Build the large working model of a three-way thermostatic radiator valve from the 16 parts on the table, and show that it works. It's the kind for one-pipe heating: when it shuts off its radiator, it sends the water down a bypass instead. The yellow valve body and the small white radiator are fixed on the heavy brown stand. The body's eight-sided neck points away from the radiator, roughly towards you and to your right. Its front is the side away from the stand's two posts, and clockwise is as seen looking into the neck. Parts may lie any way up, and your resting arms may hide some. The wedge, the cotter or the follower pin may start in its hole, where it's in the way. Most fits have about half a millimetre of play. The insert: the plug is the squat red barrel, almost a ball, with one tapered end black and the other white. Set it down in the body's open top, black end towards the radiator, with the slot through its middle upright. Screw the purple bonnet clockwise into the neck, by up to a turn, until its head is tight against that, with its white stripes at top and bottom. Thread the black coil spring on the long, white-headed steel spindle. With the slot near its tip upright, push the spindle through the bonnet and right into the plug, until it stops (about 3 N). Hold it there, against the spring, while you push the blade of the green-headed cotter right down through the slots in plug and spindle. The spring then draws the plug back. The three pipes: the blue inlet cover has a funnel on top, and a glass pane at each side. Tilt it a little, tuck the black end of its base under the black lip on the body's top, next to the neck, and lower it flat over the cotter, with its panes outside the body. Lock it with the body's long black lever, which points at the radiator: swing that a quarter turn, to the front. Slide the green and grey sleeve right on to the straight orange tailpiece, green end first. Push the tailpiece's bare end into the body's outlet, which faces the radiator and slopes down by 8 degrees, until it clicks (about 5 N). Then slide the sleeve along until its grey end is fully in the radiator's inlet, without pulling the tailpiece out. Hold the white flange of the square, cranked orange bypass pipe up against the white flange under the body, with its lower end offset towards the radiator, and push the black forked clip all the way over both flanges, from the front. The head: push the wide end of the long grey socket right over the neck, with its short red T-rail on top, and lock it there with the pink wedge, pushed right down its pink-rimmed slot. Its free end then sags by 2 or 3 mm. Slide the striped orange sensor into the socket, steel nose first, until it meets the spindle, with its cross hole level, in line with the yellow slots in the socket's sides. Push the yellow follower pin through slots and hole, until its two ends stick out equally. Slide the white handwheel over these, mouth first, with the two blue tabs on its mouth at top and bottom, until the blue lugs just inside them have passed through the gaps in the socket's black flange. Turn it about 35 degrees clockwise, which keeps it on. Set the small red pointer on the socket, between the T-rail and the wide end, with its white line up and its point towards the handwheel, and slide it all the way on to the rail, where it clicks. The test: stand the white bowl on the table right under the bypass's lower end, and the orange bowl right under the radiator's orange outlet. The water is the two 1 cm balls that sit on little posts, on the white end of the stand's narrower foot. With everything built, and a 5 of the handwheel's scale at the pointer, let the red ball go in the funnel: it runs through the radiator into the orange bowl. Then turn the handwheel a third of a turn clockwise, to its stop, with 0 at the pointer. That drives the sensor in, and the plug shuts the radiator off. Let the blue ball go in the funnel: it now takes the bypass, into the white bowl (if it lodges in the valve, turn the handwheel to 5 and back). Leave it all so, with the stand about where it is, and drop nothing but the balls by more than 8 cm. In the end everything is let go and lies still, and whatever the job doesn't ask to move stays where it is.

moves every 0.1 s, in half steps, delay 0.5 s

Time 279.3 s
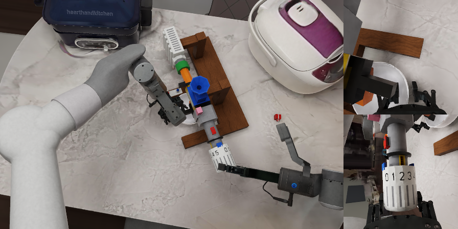C572 R535692277409533523537592513057e628639196 L506727320544584470423519440025e430643284

R491498520
R494498511
R495500509
R496500511
R496500513
R496498511
R496500511
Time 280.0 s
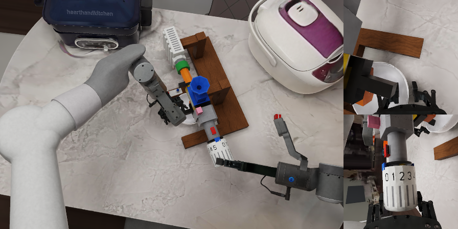C572 R534692281409533523537592513057e628642199 L506727320544584470423519440025e430643284

R494500513
R495500509
hold
hold
hold
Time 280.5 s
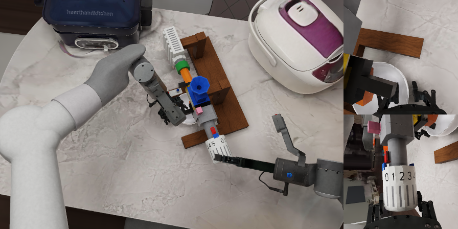C572 R533692283409533523537592513057e627643201 L506727320544584470423519440025e430643284

R500498500496500513490
R500498500490500526490
R500502498487500531490
R498504498487500531490
R500504498487498531490
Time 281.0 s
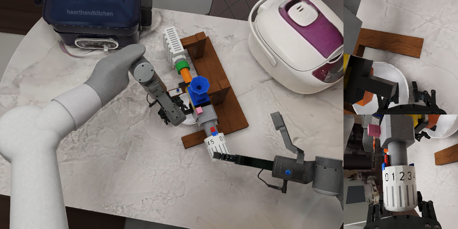C572 R533692285408533523537592513057e627645203 L506727320544584470423519440025e430643284

R500502498487498531490
R500502498489500532490
R500502498489500532490
R500504498487500531490
R498502498487498531490
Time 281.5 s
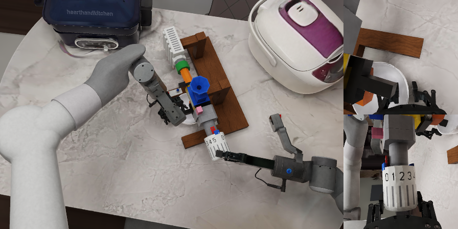C572 R532691285403511520512599505057e626649206 L506727320544584470423519440025e430643284

R499504496491498518490
R501504494497500507490
R502502489
R502502489
R503502491
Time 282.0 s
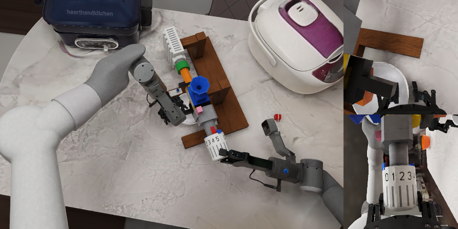C572 R532691285403485520484599495057e624656210 L506727320544584470423519440025e430643284

R501502494
R499500496
hold
hold
hold
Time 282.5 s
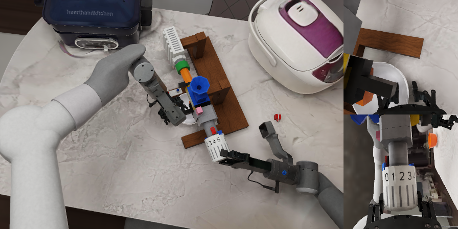C572 R533691284404483520481598494057e623658211 L506727320544584470423519440025e430643284

hold
hold
hold
R500500500500500500514
R500500500500500500514
R500500500500500500512
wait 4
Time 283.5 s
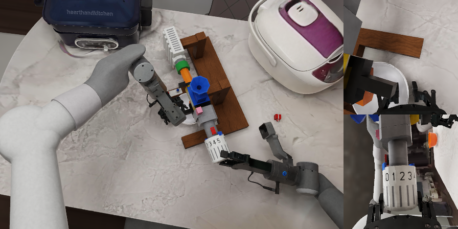C572 R533691284404482520481598494062e623658210 L506727320544584470423519440025e430643284

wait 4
R523506494 L491482506
R547510490 L480462513
R553516491518490485500 L440454516497484494500
R546516495538478471500 L403458514494468489500
R535504506549474466500 L375476506492456487500
R526502510551474465500 L378486498491452485500
R522500511551472467500 L375492490491452483500
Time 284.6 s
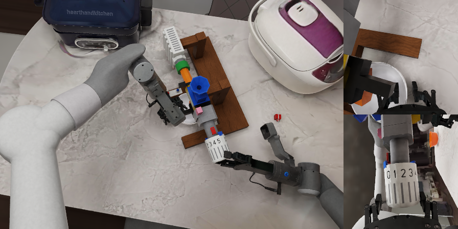C572 R536691283404482520480598494069e624657210 L504725320543585469422518440025e428643283

R520500509549472468500 L375496490491452483500
R516500512547474468464 L374500488490450486500
R514500512548474470464 L374500488490450486500
R512502514550470472475 L375498490489450484500
R519508515551466467493 L375500490489452484500
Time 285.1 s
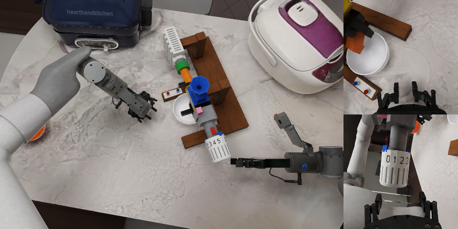C572 R546696280401509494507595531069e624654214 L477718321562576483451521416025e402640269

R522508521551466467500 L374502488490452486500
R518506523550464470500 L373502490490450486500
R516508524548462472500 L373502490490450486500
R514508526548462472500 L372502489491450485500
R519510527548460470500 L370502489491450485500
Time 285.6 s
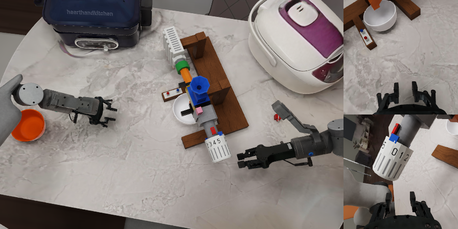C572 R550699283412543481517568571034e623645222 L446717319576565507494517402025e383640247

R519510529546458472500 L370502489490452486500
R522512533544458472500 L370502489490452486500
R528516536544456472500 L370502487490452486500
R535518539542456473500 L370504485488452486500
R539524542542456471500e492474511 L370504487488452486500
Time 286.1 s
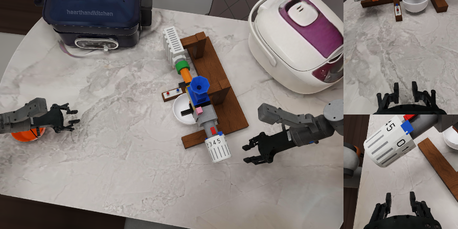C572 R555703288432570479504532595034e622636227 L419717318576557532535507406025e377640230

R553532552542456471500e493476509 L372504487490452486500
R566536558542456471500 L372504485490452486500
R578542566542458471500 L398504484490462489500
R580544570542458471500 L427504488493474493500
R573540561540458471500 L465502494497486496500
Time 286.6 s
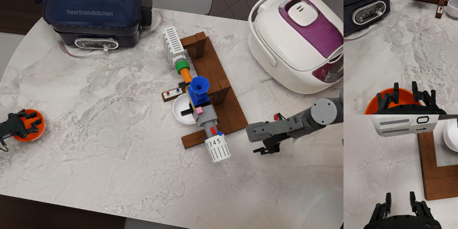C572 R564708297460591491469496595034e621633231 L387716316564550558570491430025e375638222

R561532553536458472500 L487502496
R543520540532454470500
R529512530529452469500
R518506521527452467500
R517504515524452464500
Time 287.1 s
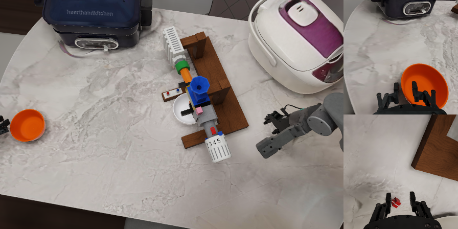C572 R584718316487597521427476564034e620631231 L362716314547549573588479457025e375638220

R510504509517462471500
R505506503511476480500
R502504502505488491500
Re503510495
Re501510496
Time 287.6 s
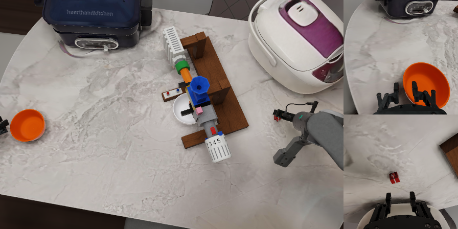C572 R593721325502589545402491520034e622632228 L362716314547549573588479458025e375638220

hold
hold
R502498502
R500496502
R501518508 L508518511
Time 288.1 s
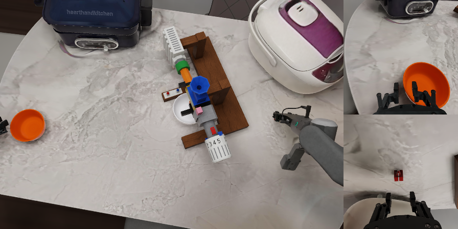C572 R593722325503587549400499509034e622633227 L362716314547549573588479458025e375638220

R502536514 L515532520500502500500
R499534508 L517532515
R501530504 L512526512
R499528508 L510524511
R499528506 L512526512
R499524504 L510522509
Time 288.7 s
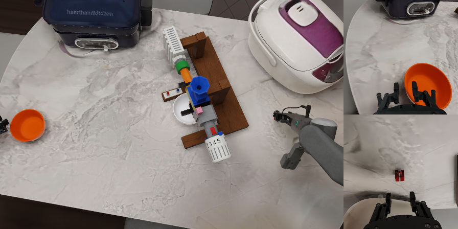C572 R594725327504586550400499509034e622634228 L363719316547548574588479458025e375639222

R500518502 L507516507498502500500
R498516502500500498490 L505514505498502500484
R498516502502500498490 L507514505498502500484
R498514502500500500493 L507512503500502500489
R500514500 L507510505
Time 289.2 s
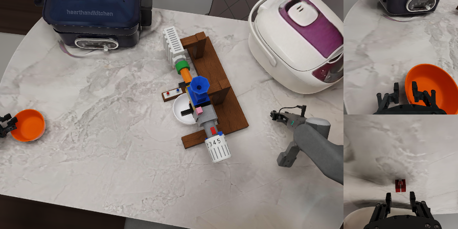C572 R594731329504587550400499509034e620636231 L366724319548549573588479457025e376641228

R498514502 L507514503
R496510501500500500475 L505510503498500500491
R498506498500500500475 L502506502498500500491
R498502498500500500482 L502502500500500500495
R498502498500500500482 L500502500500500500495
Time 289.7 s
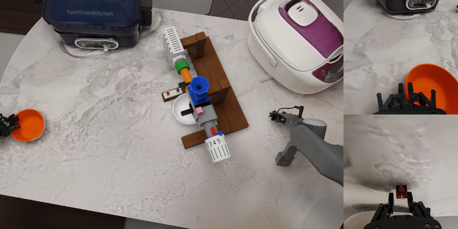C572 R594734330505586550400500510025e620638233 L366726320548549573587478456009e377643231

R498502498500498500482 L502502500500500500495
R498502498
R498502498
hold
hold
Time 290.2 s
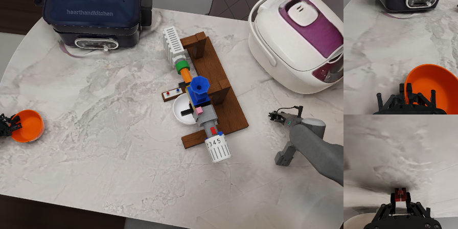C572 R594735330505586550400500510018e619638233 L367727321548549573587478457005e377643231

hold
R497480496 L504480499
R495458497 L506458499
R468426491502494500490 L543434505506500497495
R438404482502488502490 L584426508509500494495
R419402473502484502490 L613436520509502492495
R416406471504484501490 L619452531507502493495
R412410470504484501490 L624466538505504495495
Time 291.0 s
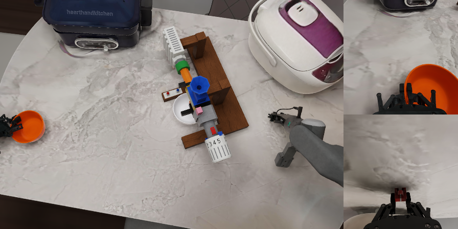C572 R594732328504587549400500509018e620637232 L368725319549551571587478456005e376641227

R414410470504484499490e503490491 L622474541503504495495
R414410470504482499490e500492498 L621482545502504498495
R412414468504482501490 L622488549502506498495
R414414468504484501490 L621492555502506500495
R412412468504482499490 L617496558500506500495
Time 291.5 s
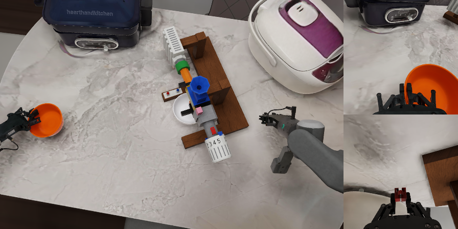C572 R575711320498587549400499497018e622631227 L394715324551547573586477455005e375637216

R412410468504482499490 L618498562500506500495
R412410468504482499490 L616502564500506502495
R412410470504482499490 L614508564500506502495
R412412470504482499490 L610512567501504504495e534540582
R422458495506486499490 L607516570499504504495e542548580
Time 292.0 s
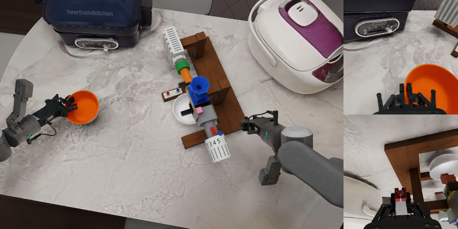C572 R555693311491587549401499484018e621627228 L420714335552547571585476453005e376639224

R434506519506490499490 L606524568498504502495
R459538525 L601528575499504504495
R480546526 L598528577499504506495
R495528517 L573520565
R499510506 L551514550500502502495
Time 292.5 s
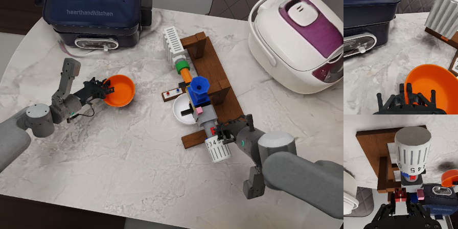C572 R534674303484586548405500469018e615617236 L448716351553549569584479450005e382644245

Re499486496 L519508527e523520516
Re499486496 L506500511e506514501
R501494504 L497498505
R498496502 L496498503
L496498503
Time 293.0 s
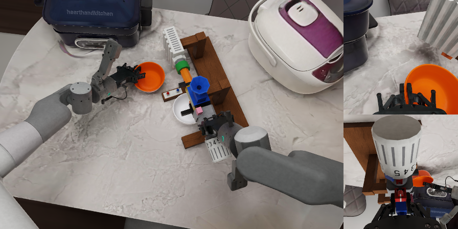C572 R526681307483586549406500466018e610618243 L471724369553552567583482448005e397653264

L496498503
L496498503
hold
hold
hold
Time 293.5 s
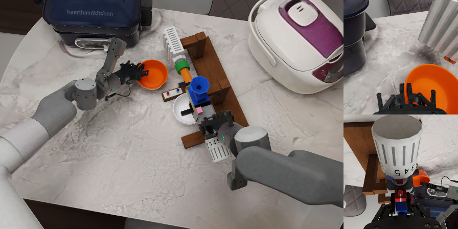C572 R526681308483586549406500466018e610617243 L472724370553552566583482448005e399655266

hold
L513502504
L524506510
L536510510
L536510510
L545506513
L549500516
L547500513
L534500511
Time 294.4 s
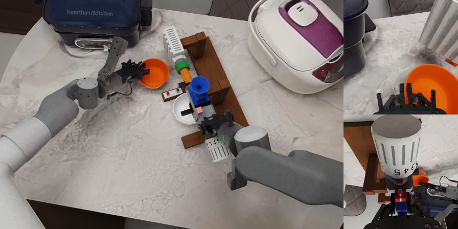C572 R526681308483586549406500466018e610616243 L475725372553552567584482448005e402656267

L530498509
L528498508
L523498506
L519498505
L517498505
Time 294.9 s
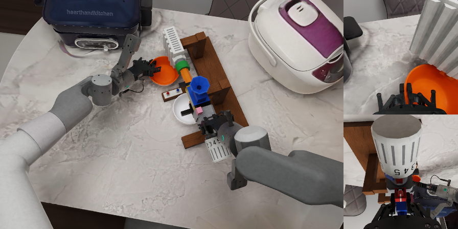C572 R526681308483586549406500466018e610616243 L484726375553552567583482448005e408658271

L513498504
L513500504
L513504504
L514504502
L508504501500502500514
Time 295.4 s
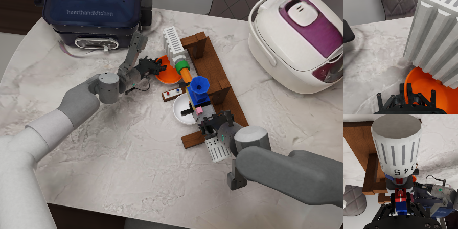C572 R526681308483586549406500466018e610616243 L488726376553552567583482448005e411659273

L506500499500502500511
L504500499500500500509
L504500499e499508496
L506500497
L506502497
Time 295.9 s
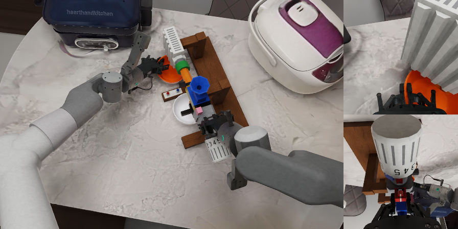C572 R526681308483586549406500466018e610616243 L490727377553552567583482448006e413659274

hold
hold
hold
hold
hold
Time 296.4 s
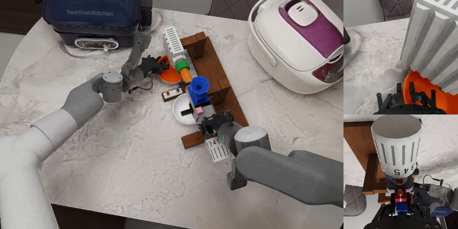C572 R526681308483586549406500466018e610616243 L491727377553552567583482448015e414660274

hold
R500504502
R500508502498500500490
R502512502
R502514500496500501490
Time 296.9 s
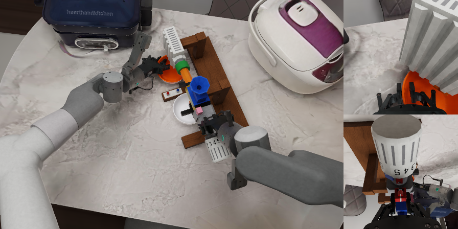C572 R526681308483586549406500466018e610617243 L491727377553552567583482448015e414660274

R500510502
R501506504
R500510502
R500514500
R500512500e498494500
R500506498e498492498
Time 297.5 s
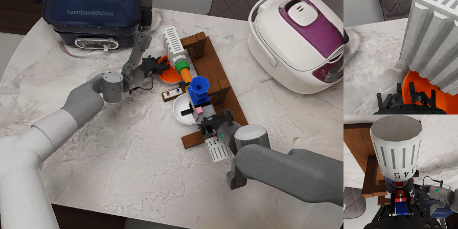C572 R526682308482586548406499466018e609617244 L491727377553552567583482448015e414660274

hold
hold
hold
hold
R503502495502498500490
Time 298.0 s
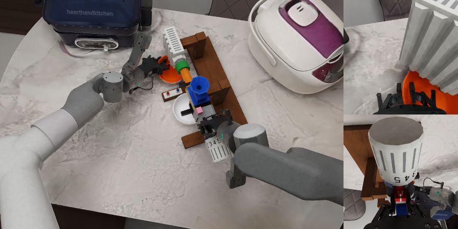C572 R526684309482586547406499466018e609617244 L491727377553552567583482448015e414660274

R504502489
R504502489
R501500496
hold
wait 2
R503500493
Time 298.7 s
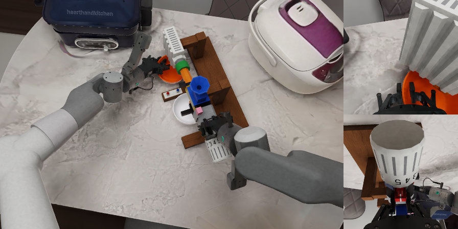C572 R526684307482586548406499466018e610617243 L491727377553552567583482448015e414660274

R502500489
R504500489
R504500489
R504500489
R504502489
R504502489
R504500489
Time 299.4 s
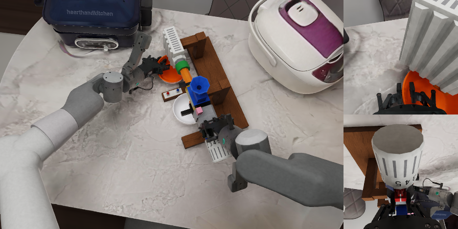C572 R527684306482586548406499466018e611617242 L491727377553552567583482448015e414660274

R503500493
R501502494
R501504494
R501504494
R501502494
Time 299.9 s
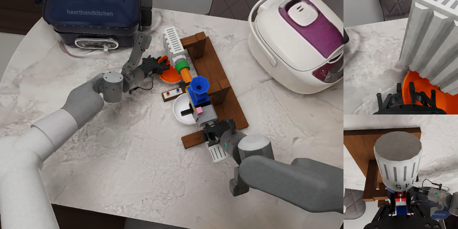C572 R527684304482586548406499466018e612617241 L491727377553552567583482448015e414660274

R501502494
R501502494
R501502494
R501502494
R501502494
R501502494
R501502494
R501502494
R501502496500500500514
R500500500500500500508
R500500500500500500505
hold
R501492494 L488488486
R504484487500500498500 L477478471
R507468481 L461456448500504502505
R509454478 L456436428502508502505
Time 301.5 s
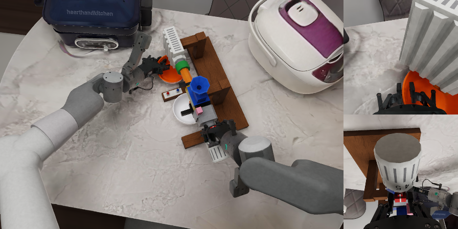C572 R528684304482586548406499466026e612617240 L491727377553552567583482448015e413660274

R508458485 L480440412511522506500
R505468493 L508456399516536510500
R502484498 L527494392516540510500e458498456
R500492500e499482492 L522524397516540510500e469512460
R500496500e497480492 L517542418509530507500
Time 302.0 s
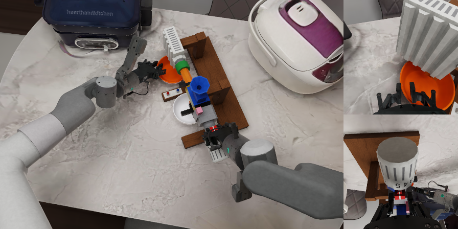C572 R529680299483587547406500466025e613615238 L485720367555553565582483445019e404657268

R500496502 L508538448507518505500
L504522475502508502500
L500510490
hold
hold
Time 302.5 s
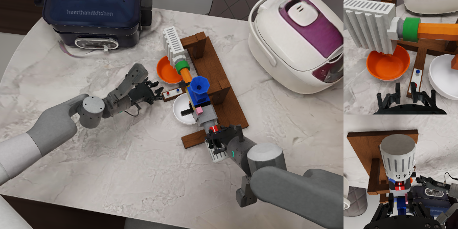C572 R530676298483586548406500466025e614613235 L490719343569550552561499420019e392653259

L510508509
L519516515
L524516512
L518512511
L514510510
L513508508
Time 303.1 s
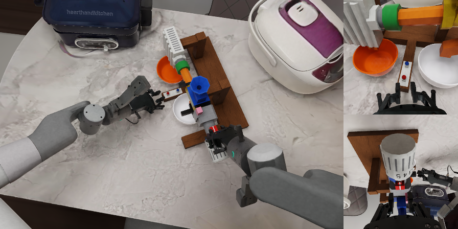C572 R530676298483586548406500466025e614612235 L490722340571550550558500418019e392655258

L509506505
L509506503500500500495
L509506505500500500495
L509504505
L507504505
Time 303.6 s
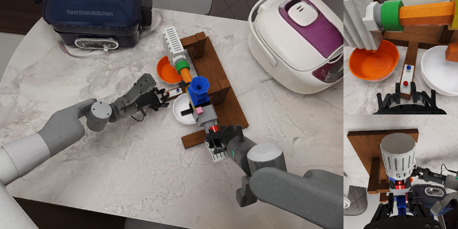C572 R530676298482586548406500466025e614612235 L495725343571550550558500418019e396657261

L507504505
L506504501500500500485
L504502499500500500485
L502500500500500500490
L500500500500500500490
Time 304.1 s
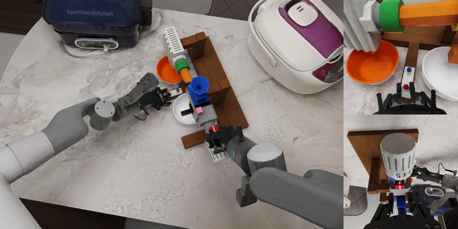C572 R530676298482586548406500466025e614612235 L496726345571550550558501418015e398658263

L500500500500500500490
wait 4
L491484493
L482466487
L468436467498502500490
L461416458499502504492
L483396460497506507492
L515386467495508509492
